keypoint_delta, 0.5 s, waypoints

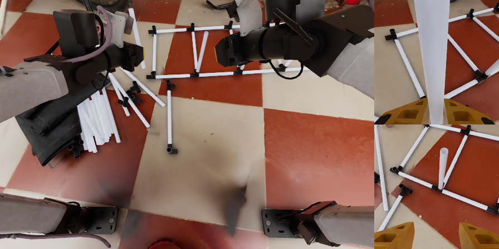R 100 323 347, -40 67 63, 88 9 46, 39. L -157 377 409, 44 50 75, 89 -11 -45, 11. Camera 558, -2 92 39, 100 2 0

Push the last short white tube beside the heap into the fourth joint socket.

R500500500496500498504501502 L499570537531462492556453491
